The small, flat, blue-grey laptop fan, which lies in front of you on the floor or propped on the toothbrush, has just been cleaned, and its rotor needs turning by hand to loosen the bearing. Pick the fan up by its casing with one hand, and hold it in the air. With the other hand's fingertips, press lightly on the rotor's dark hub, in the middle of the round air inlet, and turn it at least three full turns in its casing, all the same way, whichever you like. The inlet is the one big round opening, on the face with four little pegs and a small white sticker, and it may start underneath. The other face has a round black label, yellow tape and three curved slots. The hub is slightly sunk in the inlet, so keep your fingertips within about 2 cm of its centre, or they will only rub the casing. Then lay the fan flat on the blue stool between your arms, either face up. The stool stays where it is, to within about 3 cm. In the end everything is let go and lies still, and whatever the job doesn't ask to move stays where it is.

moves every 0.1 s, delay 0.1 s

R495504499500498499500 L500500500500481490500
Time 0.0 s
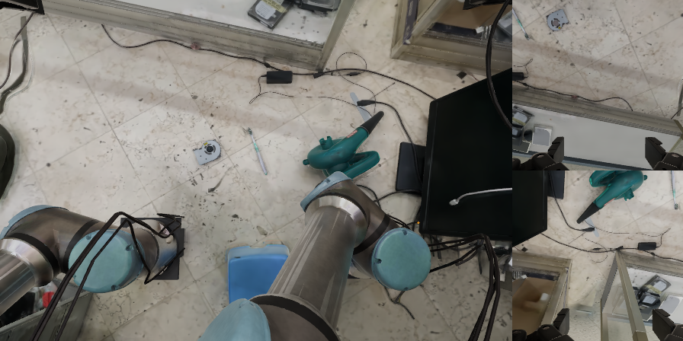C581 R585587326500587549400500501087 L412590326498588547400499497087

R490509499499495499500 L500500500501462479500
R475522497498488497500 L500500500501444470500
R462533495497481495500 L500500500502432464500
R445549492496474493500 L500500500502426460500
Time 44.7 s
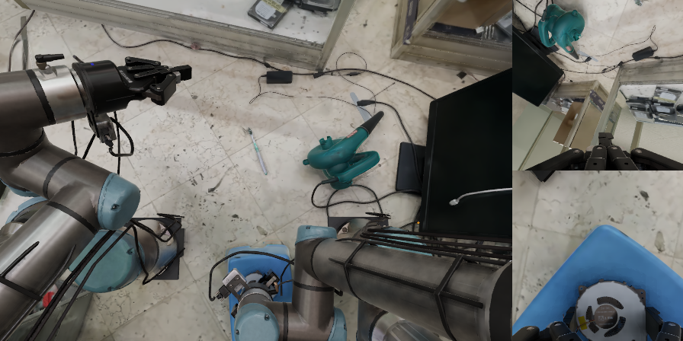C581 R500704202501600498573501569073 L470617316575549544436536568000

hold
hold
hold
R500500500500500500514
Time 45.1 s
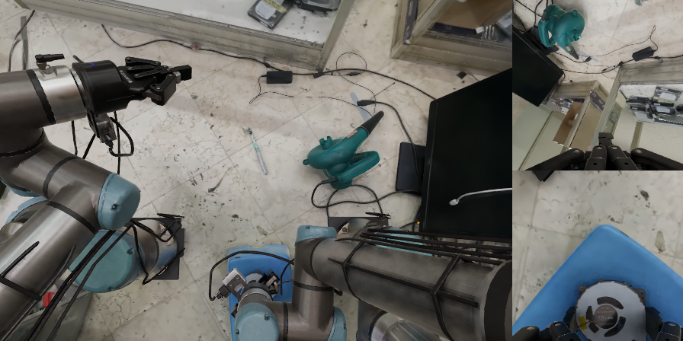C581 R500704202501600498573501569073 L470617316575549544436536568000

R500500500500500500514
R500500500500500500514
R500499500500500500514
R500497500500500500513
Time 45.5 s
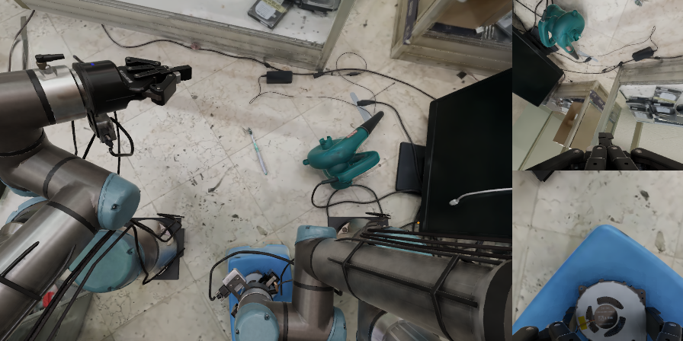C581 R500704202500600498573501569081 L470617316575549544436536568000

R500494500
R500484500
R499475500
R499459500
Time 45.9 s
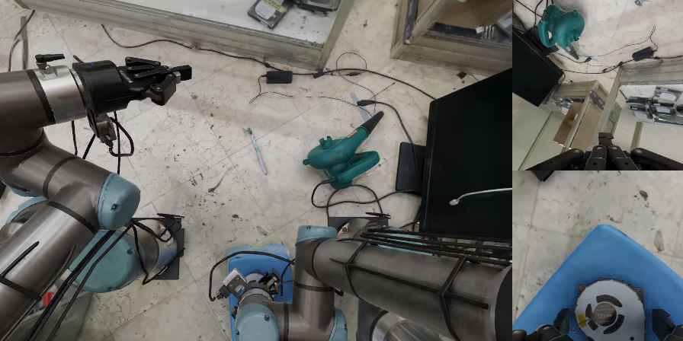C581 R500703202501600498573501569087 L470617316575549544436536568000

R499446500
R499437500
R500432500
R500439500
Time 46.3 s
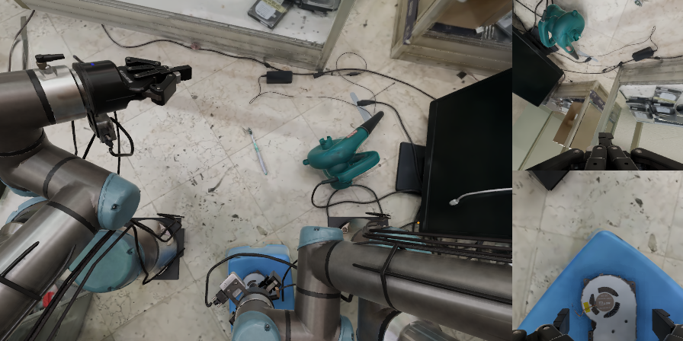C581 R500691202501600498573501569087 L470617316575549544436536568000

R501447500
R501463500
R500477500
R500487500
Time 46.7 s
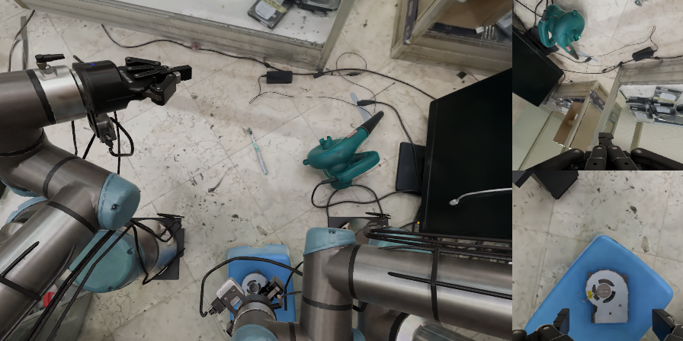C581 R500679202501600498573501569087 L470617316575549544436536568000

R500493500
R499496500
R499498500
hold
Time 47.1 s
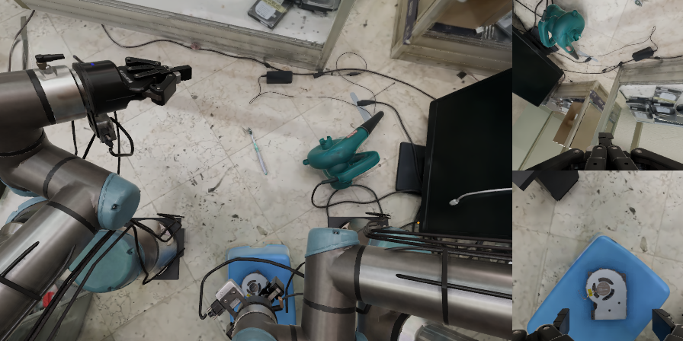C581 R500676202501600498573501569087 L470617316575549544436536568000

hold
hold
hold
hold
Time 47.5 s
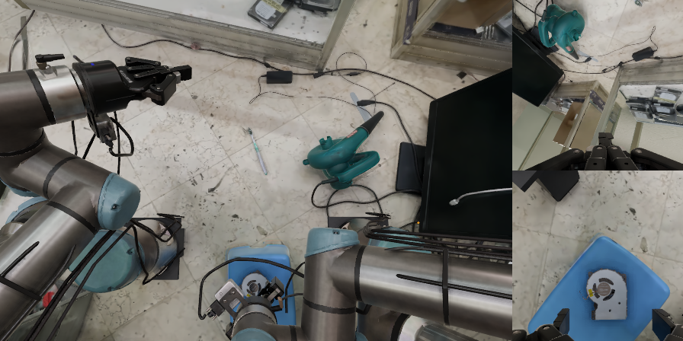C581 R500676202501600498573501569087 L470617316575549544436536568000

hold
hold
hold
hold
